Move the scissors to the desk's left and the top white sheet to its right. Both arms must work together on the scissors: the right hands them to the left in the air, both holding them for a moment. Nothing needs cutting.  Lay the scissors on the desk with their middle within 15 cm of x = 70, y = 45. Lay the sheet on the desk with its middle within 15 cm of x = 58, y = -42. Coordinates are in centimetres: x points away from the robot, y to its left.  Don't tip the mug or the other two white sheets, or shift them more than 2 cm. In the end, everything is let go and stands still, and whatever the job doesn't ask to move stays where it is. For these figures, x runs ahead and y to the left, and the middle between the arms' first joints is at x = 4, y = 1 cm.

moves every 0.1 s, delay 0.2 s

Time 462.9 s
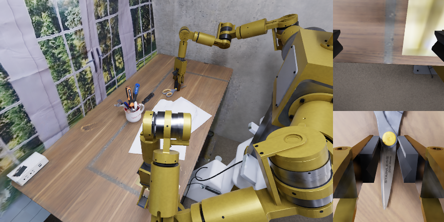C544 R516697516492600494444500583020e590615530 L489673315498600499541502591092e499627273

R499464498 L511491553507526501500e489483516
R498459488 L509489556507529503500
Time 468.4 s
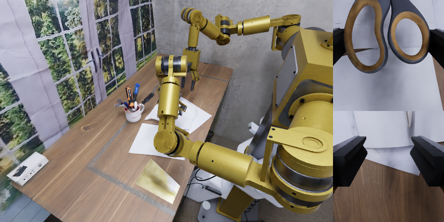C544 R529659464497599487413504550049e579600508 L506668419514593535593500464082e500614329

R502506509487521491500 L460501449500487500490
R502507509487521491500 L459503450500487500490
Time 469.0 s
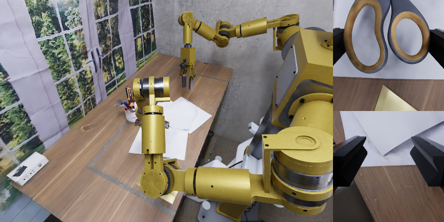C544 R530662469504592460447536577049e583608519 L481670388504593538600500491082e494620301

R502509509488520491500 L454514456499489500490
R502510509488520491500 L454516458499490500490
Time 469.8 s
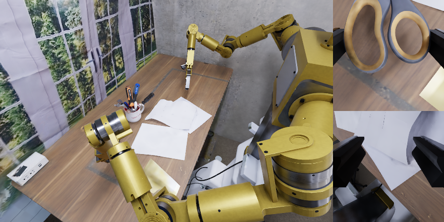C544 R529669475488569429508572569053e599633532 L443682355492592537597500523082e496622277

R505528504494509500500 L492532491
R504519501496507500500 L500523497
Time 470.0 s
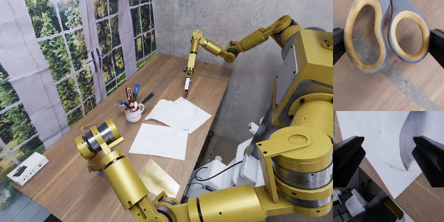C544 R529675478479564426516577562053e607641533 L437689349490592537596500526082e496623276

R503510500498503500500 L502516499
R503505500 L502513499
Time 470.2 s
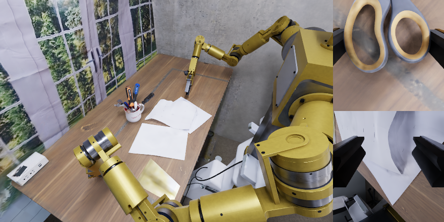C544 R530679478475561425519579558053e613647532 L435695348490593537596499527082e497625275

L501507500
L500502500
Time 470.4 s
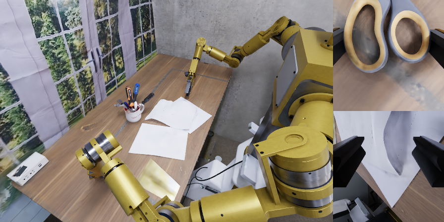C544 R531681478474560425520580557053e615649532 L436698348490592537596499527082e498626275

hold
hold
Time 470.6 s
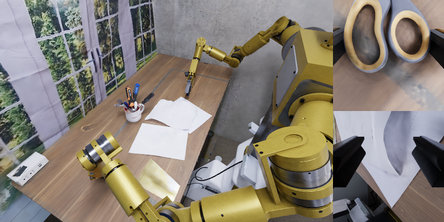C544 R531681478474560425520580557053e615649532 L436699348491593537596499527082e498626275

hold
hold
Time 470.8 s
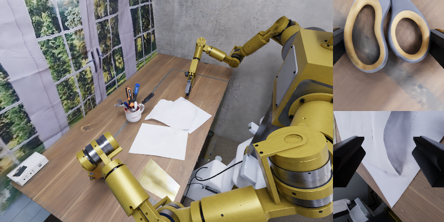C544 R531681478474560425520580557053e615649532 L436699348491593537596499527082e498626275

R499506491495501501500 L500500500500500500514
R499512483491502503500 L500500500500500500511
R500518475488502504488 L501491496500500500510
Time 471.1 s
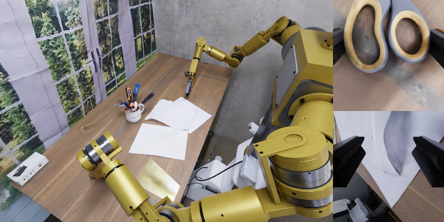C544 R530681478473559424520581556053e616650531 L436699348491593537596499527082e498626275

R499521470485503505488 L502481493500500500505
R498517471490502501491 L502466487
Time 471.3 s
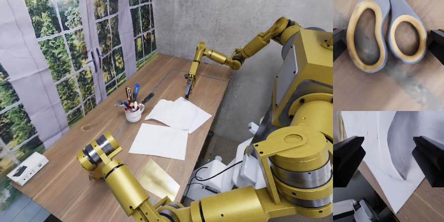C544 R529683474470552420517585549051e619653528 L436699348491593537596499527088e498626275

R497510474497500499500 L503454482
R493502478 L500461485
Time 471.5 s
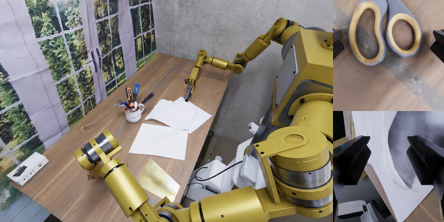C544 R529688468467543416515590541041e622657524 L437694346491593536596499526090e498625273

R493500481 L499472490
R496499489499500500460 L499486495
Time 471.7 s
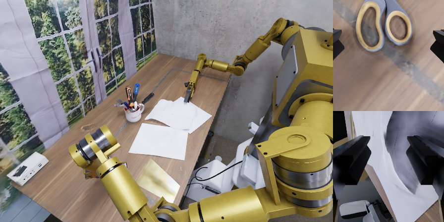C544 R528689463467542416516591539041e622658520 L438685342491593536597499526090e497622271

R499499496499500500460 L498496499
R500500499500500500474
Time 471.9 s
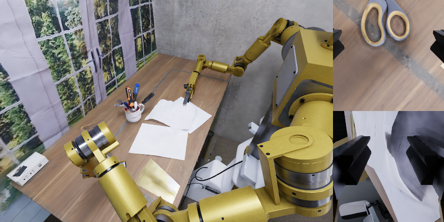C544 R527689460467542415516591539034e621659519 L438681341491593536596499526090e496620270

R500500500500500500492
R500500500500500500492
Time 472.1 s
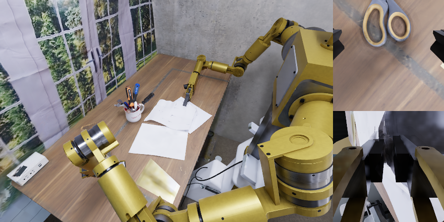C544 R526689459467542415515591539009e621659518 L438680340491593537596499526090e496619270

R500500500500500499492
hold
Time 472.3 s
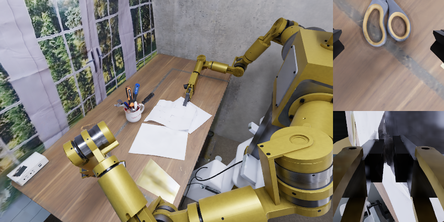C544 R526689459467542415515591539009e621659518 L438680340491593537596499526090e496619270

hold
hold
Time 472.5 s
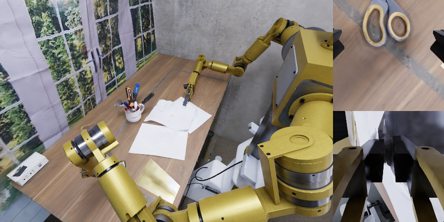C544 R526689459467542415516591539009e621659518 L438680340491593537596499526090e496619270

hold
R501491504502499500492
R502482508503497499492
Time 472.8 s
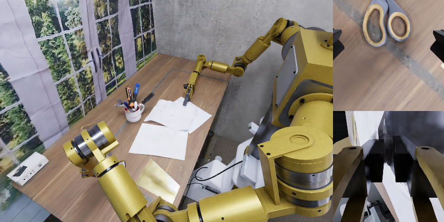C544 R526689459467542415516591539009e620658518 L438680340491593537596499526090e496619270

R502466515505495499492
R501454520506494499492
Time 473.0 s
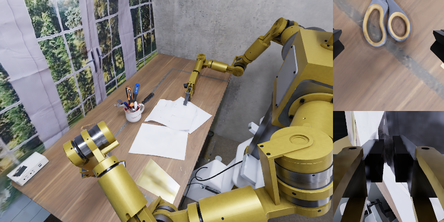C544 R527687460469543415516590540009e619657519 L438680340491593537596499526090e496619270

R502453530507493500492
R504456537507493499492
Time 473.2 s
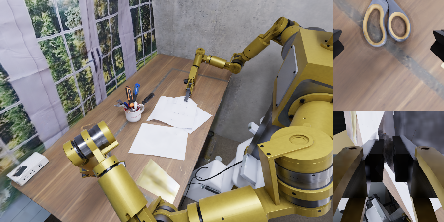C544 R528679463473547416516588544009e615653523 L438680340491593537596499526090e496619270

R506466547512493499492
R508476553516492499492
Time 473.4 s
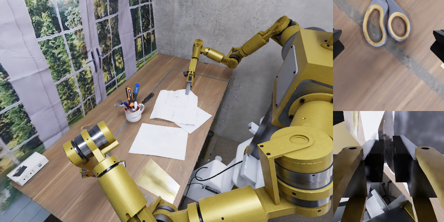C544 R530670469479551417514586549009e609646529 L438680340491593537596499526090e496619270

R509484555516493499492
R509488557515495499492
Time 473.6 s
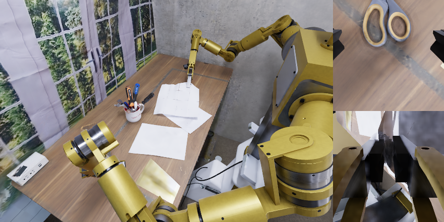C544 R532664479485559421512581558009e604636535 L438680340491593537596499526090e496619270

R511491557514495498492
R511492557513495498492
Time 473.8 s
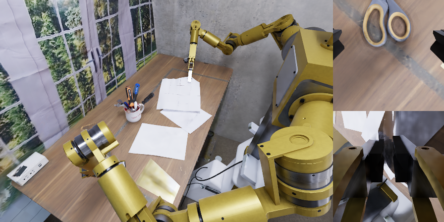C544 R534662491489568428509573568009e601627541 L438680340491593537596499526090e496619270

R511493556514495499492
R512494556516494499492
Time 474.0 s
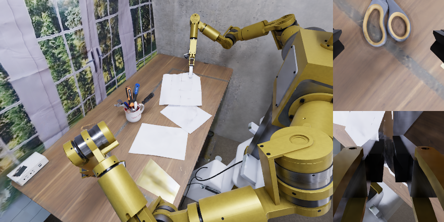C544 R537661503494576435507565575009e600619545 L438680340491593537596499526090e496619270

R510501552514495499492
R509508547511498499492
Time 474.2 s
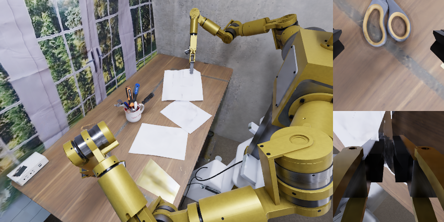C544 R540661515497583444503556583009e599611549 L438680340491593537596499526090e496619270

R509518541509500499492
R510526537508500500492
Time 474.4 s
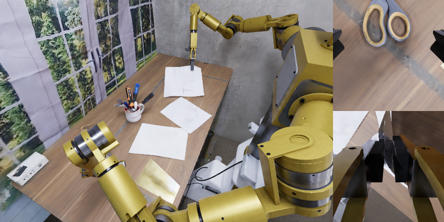C544 R542662525500588452501548588009e600606551 L438680340491593537596499526090e496619270

R509531533508500500492
R509536532509501499492
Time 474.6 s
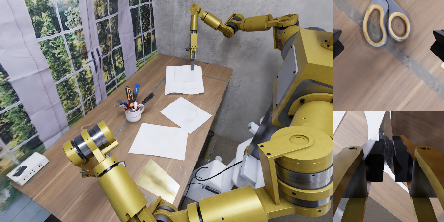C544 R543666534499591458500542591009e602605553 L438680340491593537596499526090e496619270

R509533527508501499492
R510530524507500499492
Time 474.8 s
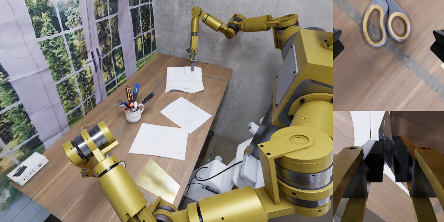C544 R544673541499593463501537593009e604608555 L438680340491593537596499526090e496619270

R508523518505500499492
R507517512504500499492
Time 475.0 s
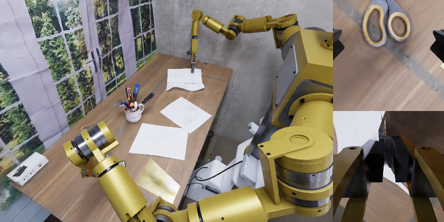C544 R546680546499595469501531595009e607610556 L438680340491593537596499526090e496619270

R504509506
R502503502
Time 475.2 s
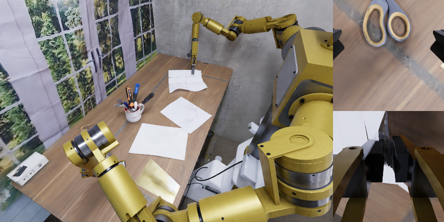C544 R547684550500596472501528596009e608612557 L438680340491593537596499526090e496619270

hold
hold
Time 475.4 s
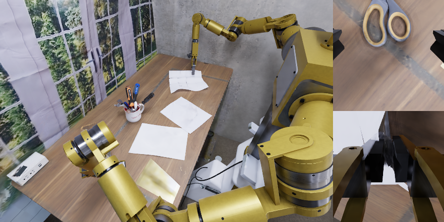C544 R548686551500596474501526596009e609613557 L438680340491593537596499526090e496619270

hold
R500500500500500500538
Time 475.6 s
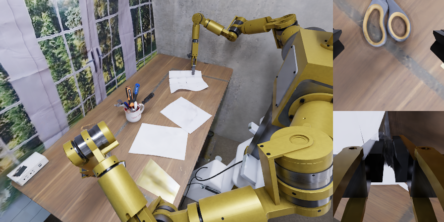C544 R548686551500596474501526596009e609613557 L438680340491593537596499526090e496619270

R500500500500500500537
R500500500500500500530
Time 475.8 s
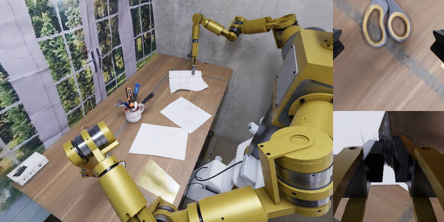C544 R548686551500596474501526596012e609613557 L438680340491593537596499526090e496619270

R500500500500500500510
hold
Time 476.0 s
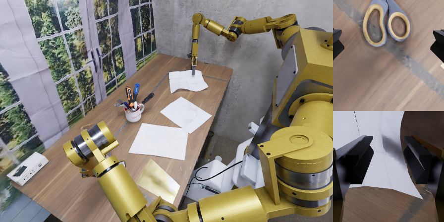C544 R548686551500596474501526596039e609613557 L438680340491593537596499526090e496619270

hold
hold
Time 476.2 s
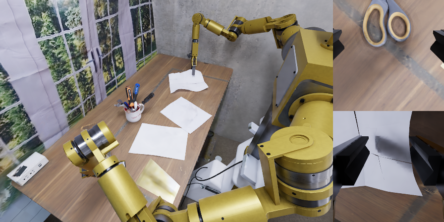C544 R548686551500596474501526596045e609613557 L438680340491593537596499526090e496619270

R501491501
R501482502
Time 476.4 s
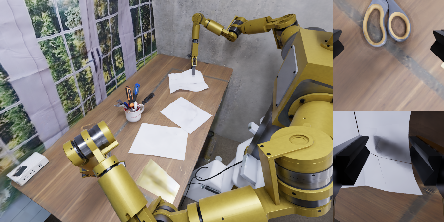C544 R548686551500596474501526596045e609613557 L438680340491593537596499526090e496619270

R501468505
R501457506
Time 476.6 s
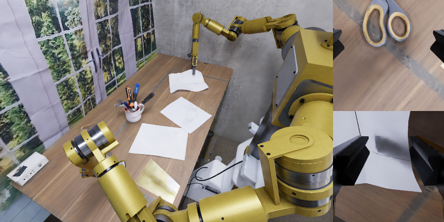C544 R549684551501596473501527596045e609612557 L438680340491593537596499526090e496619270

R499463505
R498473503
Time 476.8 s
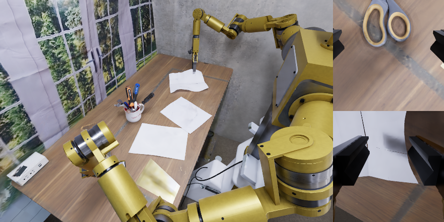C544 R549676552501596474501526596045e608608558 L438680340491593537596499526090e496619270

R499486502
R499495501
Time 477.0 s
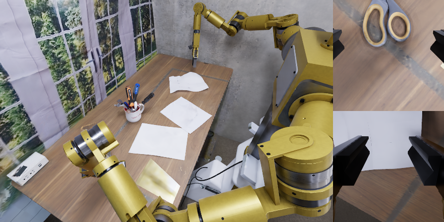C544 R549669553500597474501526597045e607604558 L438680340491593537596499526090e496619270

R500500500
hold
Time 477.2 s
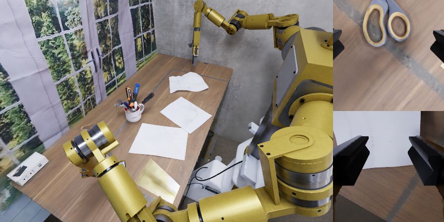C544 R549667553500597474501526597045e607603558 L438680340491593537596499526090e496619270

hold
hold
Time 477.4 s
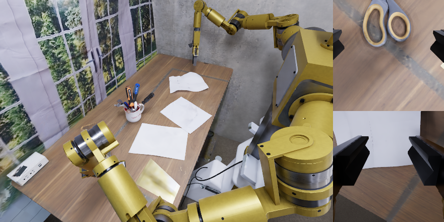C544 R549667553500597474501526597045e607603558 L438680340491593537596499526090e496619270

hold
hold
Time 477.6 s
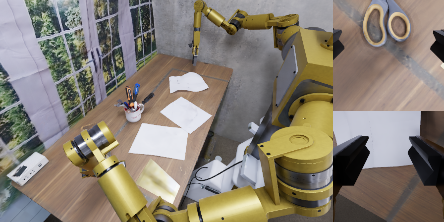C544 R549667553500597474501526597045e607603558 L438680340491593537596499526090e496619270

hold
hold
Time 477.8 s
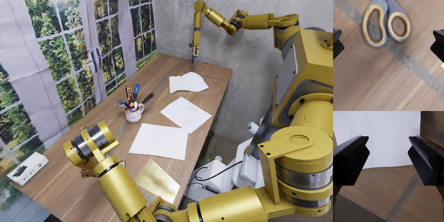C544 R549667553500597474501526597045e607603558 L438680340491593537596499526090e496619270

hold
hold
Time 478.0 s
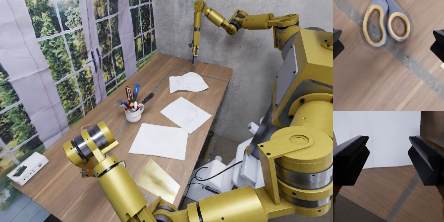C544 R549667553500597474501526597045e607603558 L438680340491593537596499526090e496619270

hold
hold
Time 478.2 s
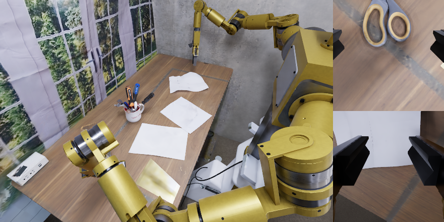C544 R549667553500597474501526597045e607603558 L438680340491593537596499526090e496619270

hold
hold
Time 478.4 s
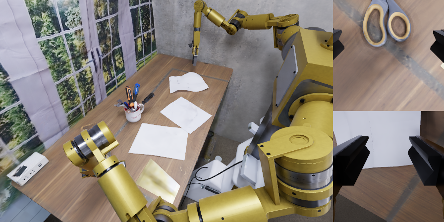C544 R549667553500597474501526597045e607603558 L438680340491593537596499526090e496619270

done
